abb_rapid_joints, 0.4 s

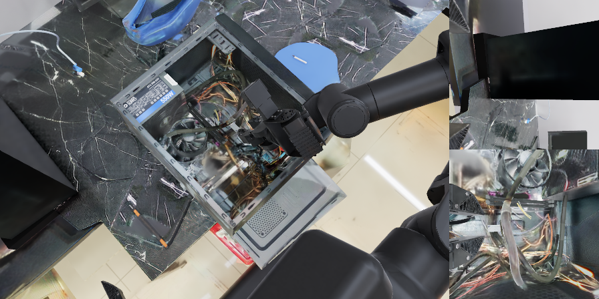R joints -92 -81 113 -138 -121 14 -58, 396 -247 100, 52 2 -85, 2 -100 -1, 30. L joints 52 23 18 -144 26 14 -1, 363 294 138, 96 -13 -25, -14 -99 -2, 108. Camera 169 47 1014, 23 -22 -95, -68 -74 0
T_ROB_R: MoveAbsJ [-92.0,-80.6,112.6,-138.3,-120.8,14.3,-58.4], vmax, fine, tool0;
T_ROB_R: g_MoveTo 29.8;
T_ROB_L: MoveAbsJ [52.2,22.7,18.4,-143.9,26.3,14.3,-1.0], vmax, fine, tool0;
T_ROB_L: g_MoveTo 108.0;

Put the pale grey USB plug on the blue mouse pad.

T_ROB_R: MoveAbsJ [-90.8,-70.6,113.0,-124.8,-126.1,16.7,-54.5], vmax, fine, tool0;
T_ROB_R: g_MoveTo 30.3;
